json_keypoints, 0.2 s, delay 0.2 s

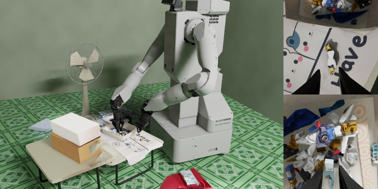R 523 19 29, -6 16 -99, 93 36 0, 23. L 419 160 81, 24 -24 -94, -71 -71 1, 27. Camera 958 1705 940, -32 -88 -34, -94 34 0
{"right": {"points": [530.2, -0.3, 147.4, 503.0, 11.2, 29.1, 543.1, 26.9, 29.3]}, "left": {"points": [390.3, 189.5, 194.2, 401.9, 143.4, 81.5, 435.4, 177.0, 81.2]}}

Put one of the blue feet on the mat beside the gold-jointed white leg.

{"right": {"points": [529.4, 2.0, 147.4, 501.7, 13.8, 29.1, 542.6, 29.9, 29.3]}, "left": {"points": [390.3, 189.5, 194.2, 402.1, 143.3, 81.5, 435.4, 176.7, 81.2]}}
